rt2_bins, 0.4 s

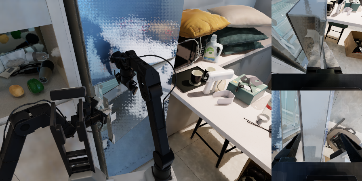R 370 -234 60, 36 -5 -93, -76 -60 -26, 101. L 288 -122 -4, 63 -73 -28, -76 -65 -1, 10. Camera -436 -106 709, 76 -17 -63, -22 -98 0

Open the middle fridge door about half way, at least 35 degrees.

0 126 126 94 107 155 129 0 112 115 128 127 128 136 254
